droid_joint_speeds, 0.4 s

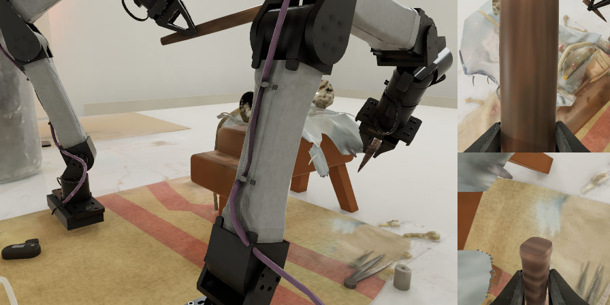R joints 2 107 94 -55 -29 -10, 430 -203 211, 32 49 -81, 37 -85 -37, 15. L joints -24 72 107 -76 9 14, 248 161 444, 62 -45 -64, -64 -77 -8, 33. Camera -232 -592 388, 60 76 -25, 79 -62 0

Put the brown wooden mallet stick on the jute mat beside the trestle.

[0.00, 0.33, 0.23, -0.28, 0.18, 0.10, 1.00, 0.00, 0.00, 0.00, 0.00, 0.00, 0.00, 1.00]
